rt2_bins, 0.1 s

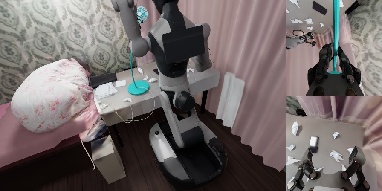R 454 -249 234, 80 10 -59, 14 -99 2, 121. L 372 127 535, 50 -28 -82, 69 70 19, 13. Camera -968 505 915, 76 -18 -62, -34 -93 -14

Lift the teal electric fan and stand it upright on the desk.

0 128 128 128 128 128 128 0 130 125 126 130 129 128 255
